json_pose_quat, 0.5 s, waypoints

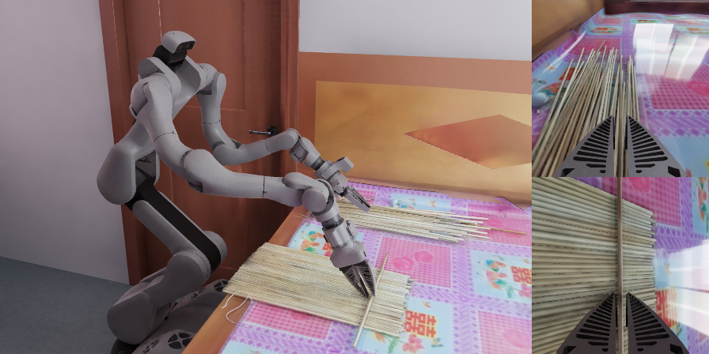R 734 -239 32, 48 8 -88, 88 -4 47, 16. L 635 288 70, 78 3 -63, 3 -100 0, 20. Base. Camera 880 -1522 847, -32 88 -34, 94 34 0
{"right": {"position": [0.734, -0.239, 0.032], "rotation": [0.144, 0.691, 0.679, 0.203], "gripper": 0.016}, "left": {"position": [0.635, 0.288, 0.070], "rotation": [0.008, -0.902, -0.015, -0.431], "gripper": 0.020}, "base": [0.000, 0.000, 0.000]}

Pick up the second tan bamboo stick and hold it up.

{"right": {"position": [0.732, -0.235, 0.052], "rotation": [0.143, 0.688, 0.681, 0.204], "gripper": 0.017}, "left": {"position": [0.641, 0.290, 0.035], "rotation": [0.007, -0.905, -0.014, -0.424], "gripper": 0.024}}
